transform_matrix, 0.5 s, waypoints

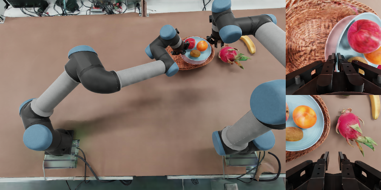R 518 -407 237, 0 -33 -94, -6 -94 33, 20. L 568 -235 96, 17 -47 -87, 32 -81 50, 5. Camera -101 4 1053, 36 3 -93, 0 -100 -3
right matrix: 0.998 -0.060 -0.002 0.518 -0.057 -0.943 -0.329 -0.407 0.018 0.329 -0.944 0.237; gripper: 0.020
left matrix: 0.934 0.316 0.167 0.568 0.357 -0.809 -0.466 -0.235 -0.012 0.495 -0.869 0.096; gripper: 0.005

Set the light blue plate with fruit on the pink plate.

right matrix: 0.998 -0.060 -0.001 0.518 -0.057 -0.943 -0.329 -0.407 0.019 0.329 -0.944 0.237
left matrix: 0.934 0.317 0.167 0.567 0.358 -0.810 -0.465 -0.235 -0.013 0.494 -0.869 0.083; gripper: 0.000
